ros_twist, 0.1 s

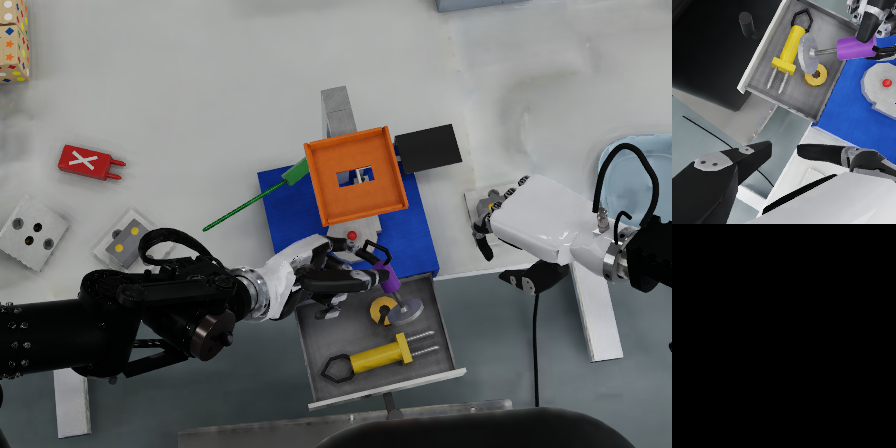R 339 -147 175, -24 40 -88, 81 59 5, 17, tips -15 125 191, -16 170 200, -26 128 150, -48 134 144, -69 139 137. L 350 -30 143, 13 -99 0, 62 8 -78, 19, tips 57 135 191, 60 177 200, 60 136 146, 80 139 136, 101 145 128. Camera 95 35 1181, 29 -1 -96, -5 -100 0

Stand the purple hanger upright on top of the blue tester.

right_twist: {linear: {x: 0.000, y: 0.000, z: 0.000}, angular: {x: 0.00, y: 0.00, z: 0.00}}
right_gripper: {position: 0.022}
right_thumb: {thumb_x: 0.000, thumb_y: 0.000, thumb_z: 0.000}
right_index: {index_x: 0.000, index_y: 0.000, index_z: 0.000}
right_middle: {middle_x: 0.000, middle_y: 0.000, middle_z: 0.000}
right_ring: {ring_x: 0.000, ring_y: 0.000, ring_z: 0.000}
right_little: {little_x: 0.000, little_y: 0.000, little_z: 0.000}
left_twist: {linear: {x: 0.002, y: -0.006, z: 0.023}, angular: {x: 0.15, y: -0.63, z: -0.44}}
left_gripper: {position: 0.000}
left_thumb: {thumb_x: 0.000, thumb_y: 0.000, thumb_z: 0.000}
left_index: {index_x: 0.000, index_y: 0.000, index_z: 0.000}
left_middle: {middle_x: 0.000, middle_y: 0.000, middle_z: 0.000}
left_ring: {ring_x: 0.000, ring_y: 0.000, ring_z: 0.000}
left_little: {little_x: 0.000, little_y: 0.000, little_z: 0.000}
